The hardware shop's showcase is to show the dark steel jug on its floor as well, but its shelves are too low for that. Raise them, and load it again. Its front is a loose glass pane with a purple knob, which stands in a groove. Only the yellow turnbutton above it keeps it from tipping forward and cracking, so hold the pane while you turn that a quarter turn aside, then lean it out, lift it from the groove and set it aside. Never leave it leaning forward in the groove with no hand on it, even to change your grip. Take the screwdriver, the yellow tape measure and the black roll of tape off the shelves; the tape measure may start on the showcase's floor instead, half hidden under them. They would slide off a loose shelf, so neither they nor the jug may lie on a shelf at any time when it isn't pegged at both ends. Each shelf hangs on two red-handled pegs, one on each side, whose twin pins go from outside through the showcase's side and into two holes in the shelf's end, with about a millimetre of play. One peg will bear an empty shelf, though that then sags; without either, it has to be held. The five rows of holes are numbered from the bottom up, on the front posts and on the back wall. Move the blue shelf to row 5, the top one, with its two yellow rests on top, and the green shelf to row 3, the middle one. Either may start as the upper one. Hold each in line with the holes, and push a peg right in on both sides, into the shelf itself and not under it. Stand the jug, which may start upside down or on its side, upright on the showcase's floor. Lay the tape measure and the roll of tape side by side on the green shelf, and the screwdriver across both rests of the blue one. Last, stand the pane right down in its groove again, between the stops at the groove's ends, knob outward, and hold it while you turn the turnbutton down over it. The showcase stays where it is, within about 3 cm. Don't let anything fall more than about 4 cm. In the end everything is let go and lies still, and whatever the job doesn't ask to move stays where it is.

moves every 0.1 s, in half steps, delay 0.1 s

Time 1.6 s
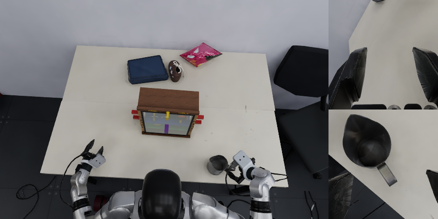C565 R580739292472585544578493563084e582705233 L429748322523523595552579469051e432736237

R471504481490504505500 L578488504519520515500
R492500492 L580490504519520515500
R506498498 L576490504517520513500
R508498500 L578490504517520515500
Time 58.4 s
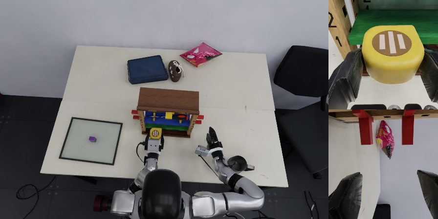C565 R561745335482511598498401510063e585711261 L494756336506523597600503493057e465757257

L504556500
L504540500
L505520510
L505512522
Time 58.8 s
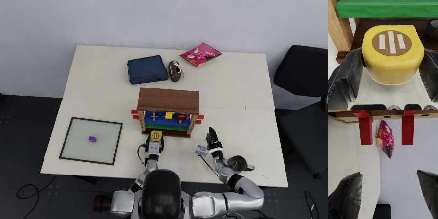C565 R561745335482511598498401510063e585711261 L494765336506522597600503493057e465757256

L506506542
L505504554
L503506558
L501508552
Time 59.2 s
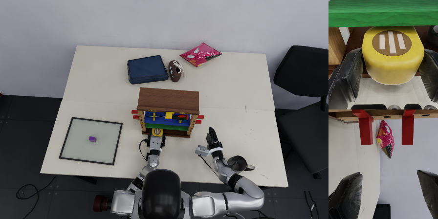C565 R561745335482511598498401510063e585711261 L496766344507521598600503492057e466757261

L500506540
L500504532
L501502528
L501500526
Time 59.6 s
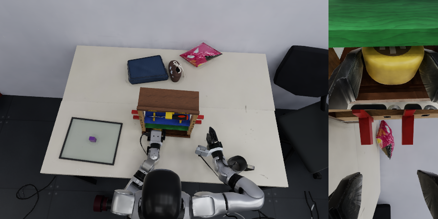C565 R561745335482511598498401510063e585711261 L496767351507522597600503493057e468756268

L503500520
L501498518
L503496518
L501494514
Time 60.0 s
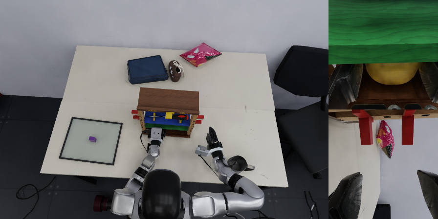C565 R561745335482511598498401510063e585711261 L496767355506523597600503493057e470755271

L502496506
L502496502
L502498502
L502502502
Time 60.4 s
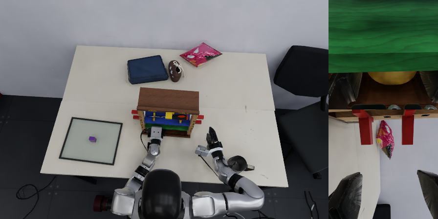C565 R561745335482511598498401510063e585711261 L496768356506523597600503493057e470755272

hold
L502498502
hold
hold
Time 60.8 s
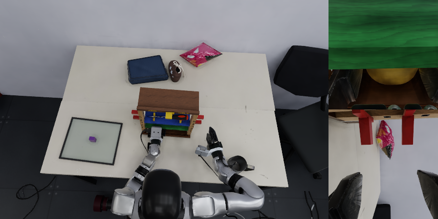C565 R561745335482511598498401510063e585711261 L496768356506522597600503493057e470755272

hold
hold
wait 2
R480492497496494500467 L502498500500500500518
R460482494492488500467 L500498500500500500518
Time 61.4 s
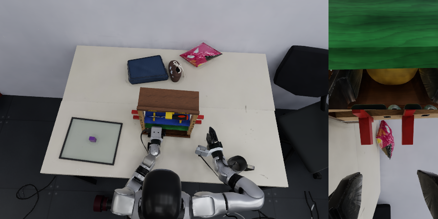C565 R560745335481511598498401511051e585711261 L497768356506522597600502493060e470755271

R435470491488480501479 L499498482500500500513
R423464488488476503500 L494500462
R435472489490480503500 L496502460
R434472493488480503500 L498498454
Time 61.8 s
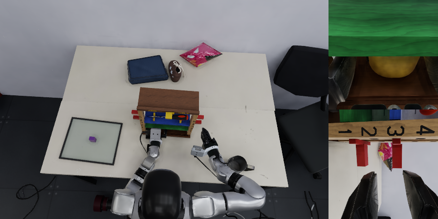C565 R551740334471516594497401516031e585708262 L496768353506521598600501494073e469756269

R430470498486478501500 L497498448
R432470499488478501500 L497498446
R432472503488478501500 L496494456500502506500
R428470510486478501500 L490492460503502510500
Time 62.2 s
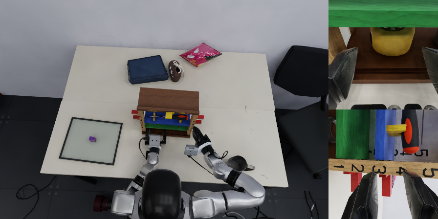C565 R540735334460523589495403522031e585708265 L495767345506521598600502494073e467757262

R434470511488480503500 L488494467503502510500
R439474513486480501500 L481490475505504516500
R439474519486480501500 L473484481507506524500
R441472521488480501500 L471486485507508526500
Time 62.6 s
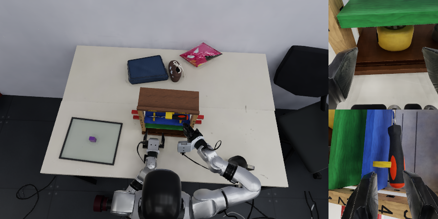C565 R528729337448528581493404528031e583710271 L492764341505517598599509493073e463757258

R467486512492488500500 L467482486509508528500
R490498505496496498500 L459480486512508533500
L451476484514508539500
L449474485514508539500
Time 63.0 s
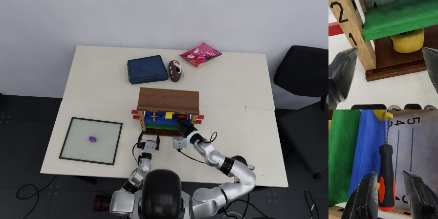C565 R522727339443531576491406532031e581712277 L486759339509511599595528488073e455756256

L445472487516508539500
R498498502 L443470489516506539500
R498496502 L446472493516506539500
L448472497514506539500
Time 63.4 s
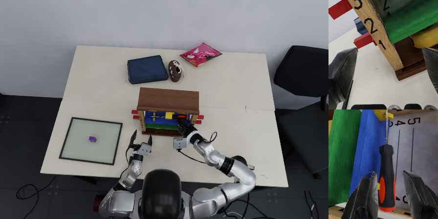C565 R522727339443532576490406532031e581712277 L478753337514504599585551486073e445752254

L450478501512506541500
L454480504510506542500
L456486508508506544500
L458488510508506544500
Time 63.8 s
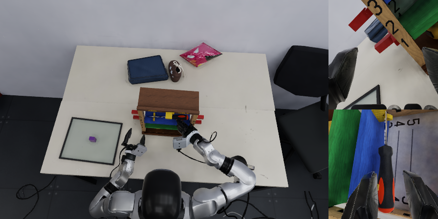C565 R522727339442532575490406532031e580712277 L472749337520500598569571486073e437746254

L459492512506504544500
L457494514506504544500
L459494518504504546500
L459492520506504546500
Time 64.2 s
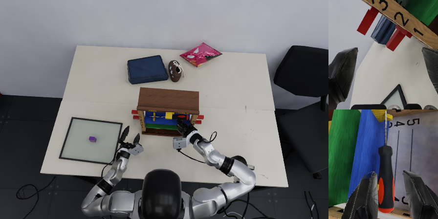C565 R522727339442531575490406532031e580711277 L468747339526502597549586485073e431740256

L461492520506504546500
L459494520504502546500
L461494520504502544500
L463492520506500538500
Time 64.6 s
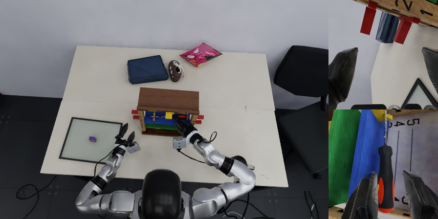C565 R522727339442531575490406532031e580712277 L464746341530506595524596486073e427734259

L465492518506500532500
L467492516503500528500
L467492516503500528500
L467490516505500528500
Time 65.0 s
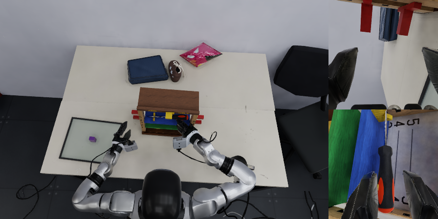C565 R522727339442531575490406532031e580711277 L462746343533510594507599487073e425730261

L469490516505498524500
L475492511503496516500
L478494509502494508500
L480494507502494504500
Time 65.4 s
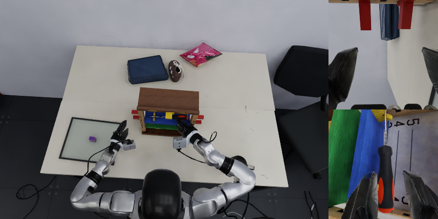C565 R522726339442531575490406532031e580711277 L460745344534513593496599488073e425728262

L480494507502494504500
L480494507502494504500
L478494507502494504500
L482494505
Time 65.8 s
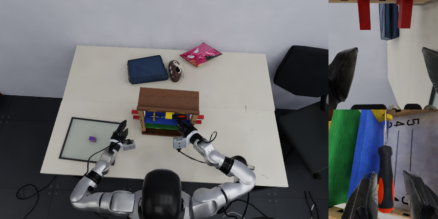C565 R522726339442531575490406532031e580711277 L460745345533513593495599488073e424728262

L488494503
L494496502
hold
hold
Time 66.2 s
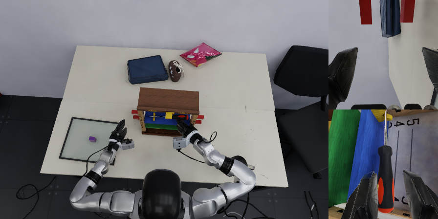C565 R522726339442531575490406532031e580712277 L458744345532512594494599489073e424727262

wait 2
R491506514
R483510527
R485514527
R493516524
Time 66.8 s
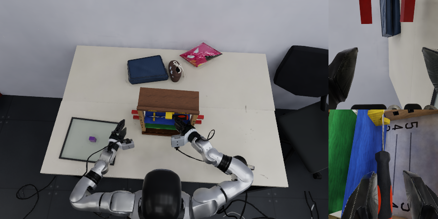C565 R519727342442531575492406532031e578713280 L458744345532512594494599489073e424727262

R493514520
R491512520
R495510514
R495508510
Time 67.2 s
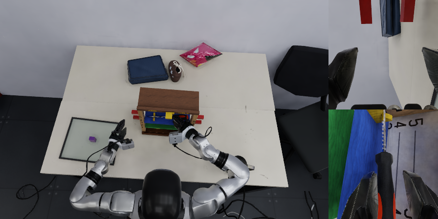C565 R518729345442531575491406532031e576715283 L458744345532512594494599489073e424727262

R495508510
R491506512
R491506512
R493506510
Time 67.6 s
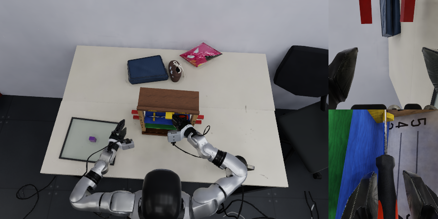C565 R516730347442531575491406533031e575716285 L458744345532512594494599489073e424727262

R498504506
hold
R500500500500500498479
R500500500500502498479
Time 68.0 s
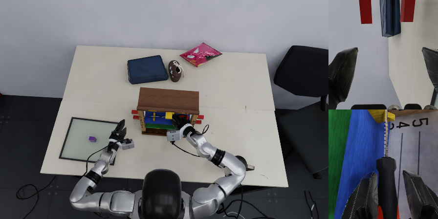C565 R516731348442532575491406533026e574716286 L458744345532512594494599489073e424727262

R500498500502502498488
R498498500502500500489
R498498500502498500489
hold
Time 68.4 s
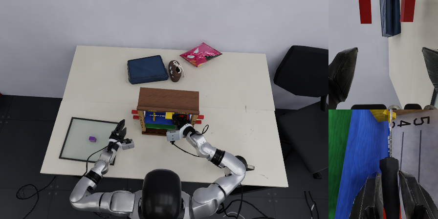C565 R515731348443532575490406533021e574716286 L458744345532512594494599489073e424727262

hold
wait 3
R500488498500500506490
R500474498501500512490
R499474484501500512490
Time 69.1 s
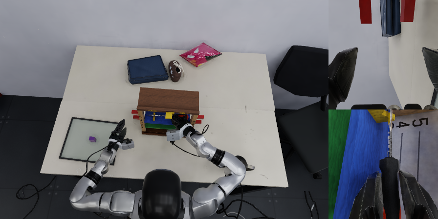C565 R516730348443531576491406532021e574716285 L458744345532512594494599489073e424727262

R496484470498500508490
R495496446
R494498430
R496514422484502507490
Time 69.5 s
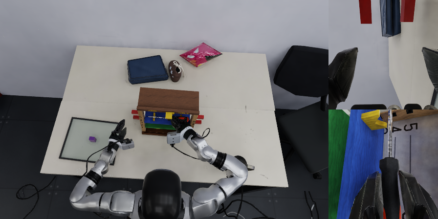C565 R515727343442529576495405532021e576716283 L458744345532512594494599489073e424727262

R498528424472504509490
R503540440460506510490
R506546452456506508490
R506550458452506508490
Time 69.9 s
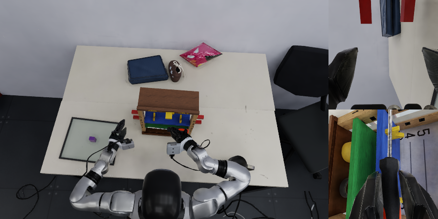C565 R515732331442537573501411546021e578718280 L458744345532512594494599489073e424727262

R506554456452506510490
R504554456452506510490
R504552456452506510490
R504552456450504511490
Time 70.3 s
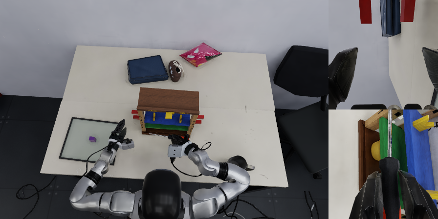C565 R517740325443552564509426567021e578720278 L458744345532512594494599489073e424727262

R506552454450504511490
R504552456450504511490
R504552456452506510490
R504552456450506511490
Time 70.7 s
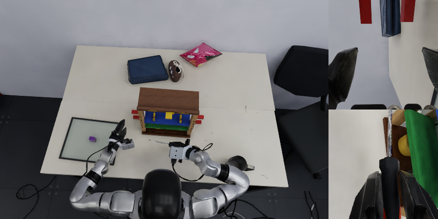C565 R518749317441564549516450585021e578724275 L458744345532512594494599489073e424727262

R506552454450506511490
R506550454450506511490
R504550452450504511490
R502552454452504510490
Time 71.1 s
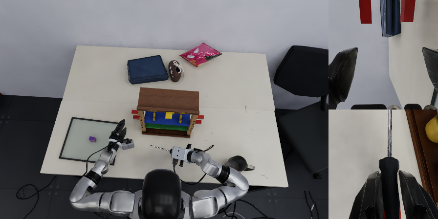C565 R519757311439572534523475594021e578726272 L458744345532512594494599489073e424727262

R502552458458502510490
R498544462466502508490e503504488
R494540470478498505490
R495534476484498505490
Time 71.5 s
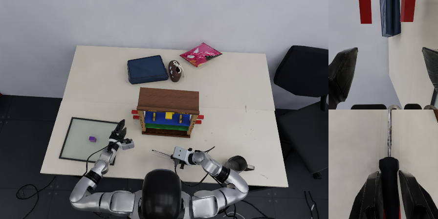C565 R520763307437574524526492596021e578728270 L458744345532512594494599489073e424727262

R495532484490498503490
R497528486492498502490
R495524484494496502490
R495518484494496502490
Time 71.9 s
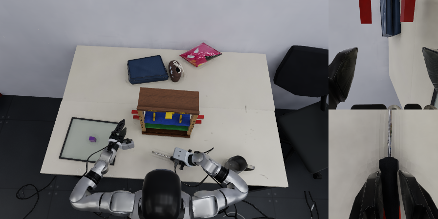C565 R520768306437574522527495596021e578729270 L458744345532512594494599489073e424727262

R493518484494496502490
R495520484494498502490
R495522484494498502490
R495516484494498502490
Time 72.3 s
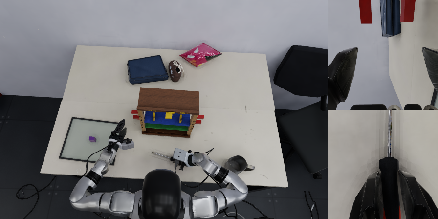C565 R520770306437574521527495596021e578730269 L458744345532512594494599489073e424727262

R493510486494496502490
R495506484494496500490
R495506484494496500490
R495504484496496502490
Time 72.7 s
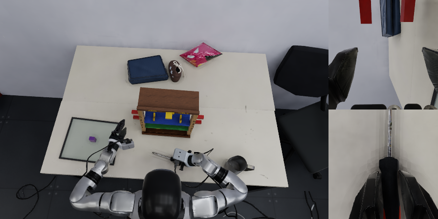C565 R520771306437575521527495596021e578730269 L458744345532512594494599489073e424727262

R493504484496496502490
R493502486
R495502488
R498502492
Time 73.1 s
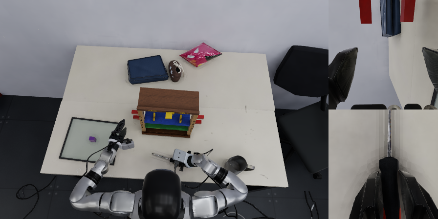C565 R519771305436574520526496597021e578730269 L458744345532512594494599489073e424727262

R500502496
hold
hold
R500502498498500500516 L514494507504492500462
R500502498498500500516 L529486515510484497462
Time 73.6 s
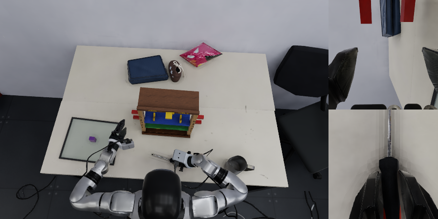C565 R519771305436574519525497597023e578730269 L458744345531512594495599489066e425728263

R504476500500502500512 L545482518514476497475
R508452502 L549486520512472499493
R514440507506502498500 L551484519514468499500
R517442515510502495500 L551484517514468501500
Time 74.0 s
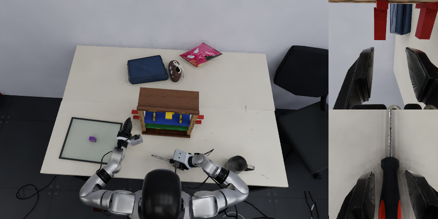C565 R520766304436575519526498597036e579728269 L467740350516503599500600497035e432738269

R523466529515508489500 L532492508508480502500
R528484543521512483500 L512500499504490504500
R539506556527518477500 L502504496
R545514566533520472500 L506500498
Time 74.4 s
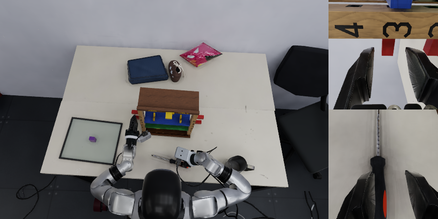C565 R524763309443577529530487595036e580725270 L470739351506499600499600501035e438743274

R549518568537520470500 L508502498
R550514572539520470500 L508500498
R549506568539518472500 L508498498
R549500568539518472500 L506498498
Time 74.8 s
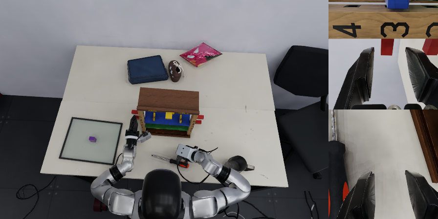C565 R531766317458578546535467588036e579726271 L471739351506499600499600501035e438743274

R549494566539518472500 L504498498
R549488564541518472500
R547482560541516472500
R545476558543514472500
